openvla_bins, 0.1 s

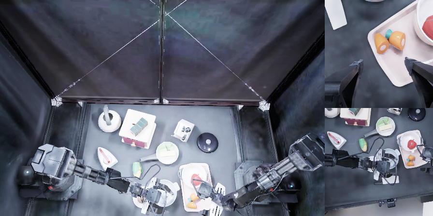R 179 428 1090, -51 37 78, 38 -72 59, 67. L 30 410 1064, 86 43 29, 30 -87 40, 67. Camera 1242, 2 -45 -89

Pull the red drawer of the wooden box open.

128 128 128 128 128 128 253 124 121 129 128 128 128 255
